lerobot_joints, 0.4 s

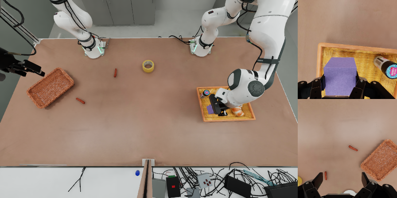R joints 1 0 -1 -88 2 84 1, 532 -519 467, -8 3 -100, -3 -100 -2, 89. L joints 11 22 -17 -112 9 133 71, 616 484 131, 0 0 -100, -99 -14 0, 59. Camera 822 25 938, -33 -1 -94, 0 100 -1
{"right_j1.pos": 0.6, "right_j2.pos": 0.1, "right_j3.pos": -1.1, "right_j4.pos": -88.1, "right_j5.pos": 1.7, "right_j6.pos": 84.2, "right_j7.pos": 1.4, "right_grip.pos": 99, "left_j1.pos": 10.9, "left_j2.pos": 22.2, "left_j3.pos": -17.3, "left_j4.pos": -111.6, "left_j5.pos": 9.3, "left_j6.pos": 133.1, "left_j7.pos": 71.1, "left_grip.pos": 66}

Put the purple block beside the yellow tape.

{"right_j1.pos": 0.6, "right_j2.pos": 0.1, "right_j3.pos": -1.1, "right_j4.pos": -88.1, "right_j5.pos": 1.7, "right_j6.pos": 84.2, "right_j7.pos": 1.4, "right_grip.pos": 99, "left_j1.pos": 10.9, "left_j2.pos": 21.7, "left_j3.pos": -17.3, "left_j4.pos": -112.7, "left_j5.pos": 9.2, "left_j6.pos": 133.6, "left_j7.pos": 71.3, "left_grip.pos": 20}
